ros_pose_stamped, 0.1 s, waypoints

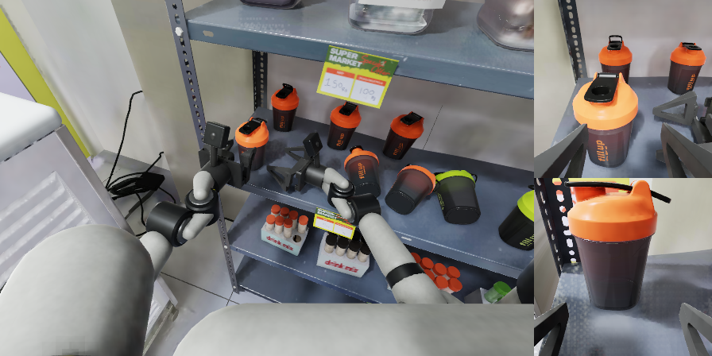R 595 21 55, 56 83 -5, 83 -56 -1, 88. L 537 115 142, 89 -44 -6, -45 -90 -1, 58. Base. Camera 63 62 532, 70 -1 -72, 0 -100 1
right_pose: {position: {x: 0.5947, y: 0.0208, z: 0.0545}, orientation: {x: -0.642, y: -0.336, z: -0.606, w: 0.327}}
right_gripper: {position: 0.0885}
left_pose: {position: {x: 0.5373, y: 0.1150, z: 0.1420}, orientation: {x: 0.709, y: -0.170, z: 0.667, w: 0.153}}
left_gripper: {position: 0.0582}
base: {forward: 0.0000, left: 0.0000, turn_left: 0.000}

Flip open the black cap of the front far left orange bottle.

right_pose: {position: {x: 0.6003, y: 0.0240, z: 0.0550}, orientation: {x: -0.641, y: -0.342, z: -0.603, w: 0.328}}
right_gripper: {position: 0.0900}
left_pose: {position: {x: 0.5370, y: 0.1144, z: 0.1417}, orientation: {x: 0.708, y: -0.168, z: 0.669, w: 0.151}}
left_gripper: {position: 0.0586}
base: {forward: 0.0003, left: -0.0002, turn_left: 0.000}
